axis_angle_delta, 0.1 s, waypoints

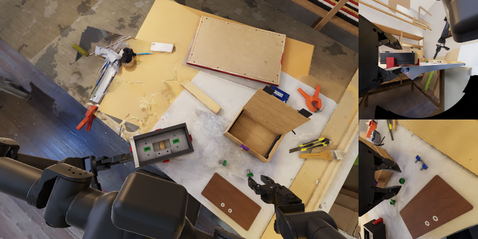R 275 -367 56, 34 18 -92, -47 88 0, 49. L 169 197 39, 57 -82 0, 0 0 -100, 65. Camera 158 -38 957, 27 9 -96, 36 -93 1

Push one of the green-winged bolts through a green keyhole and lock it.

right position: 0.0 0.0 0.0; rotation: 0.96 -0.14 -0.25 0.4; gripper: 4.8
left position: -0.6 0.6 -0.1; rotation: 0.54 0.07 0.84 0.4; gripper: 6.6
